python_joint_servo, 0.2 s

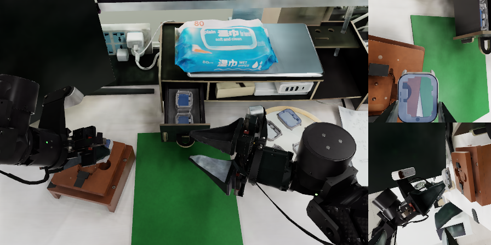R joints 26 96 38 51 -40 97, 337 -13 176, 40 91 -10, -24 0 -97, 48. L joints -11 91 66 -34 24 -14, 370 162 116, 35 -50 -79, -15 -86 48, 36. Camera 72 19 604, 59 -3 -80, -5 -100 0
right.servo_j([0.451, 1.671, 0.665, 0.896, -0.692, 1.698])
right.gripper.move(0.048)
left.servo_j([-0.191, 1.594, 1.144, -0.586, 0.422, -0.240])
left.gripper.move(0.036)

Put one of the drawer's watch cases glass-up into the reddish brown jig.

left.servo_j([-0.246, 1.600, 1.168, -0.640, 0.236, -0.148])
left.gripper.move(0.025)
